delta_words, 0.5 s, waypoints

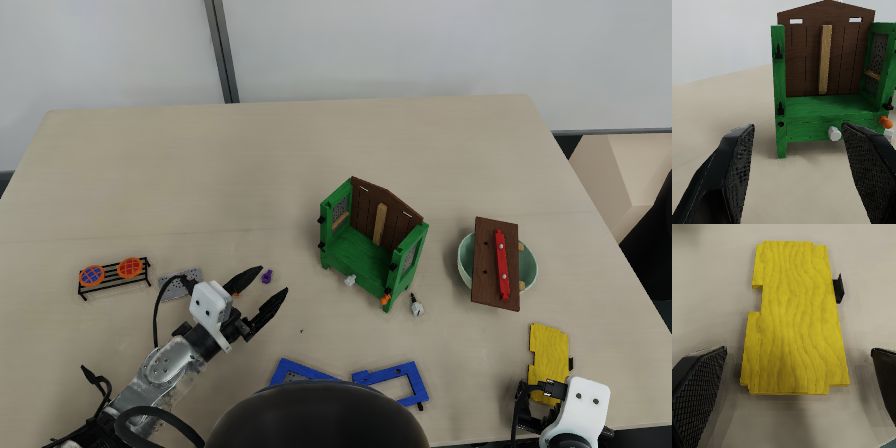R 334 658 215, 27 52 81, 95 0 -31, 81. L -81 546 331, 67 -9 74, 74 1 -67, 50. Camera 671, 2 78 63, 100 -2 0

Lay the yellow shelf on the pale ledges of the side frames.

R right 5 down 8 away 15 tipaway 1 open 1 L right 0 open 1
